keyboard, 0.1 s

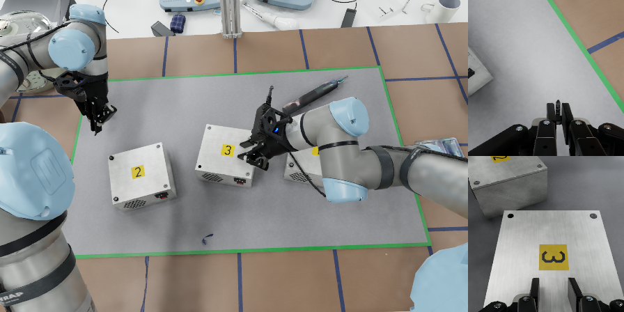R -5 718 335, -67 74 12, 18 0 98, 32. L -431 743 430, -24 84 -49, -90 0 43, 10. Camera 815, -4 91 41, 100 4 0

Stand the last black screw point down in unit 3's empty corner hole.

L> d25 r10 s11 i5 l2 x10
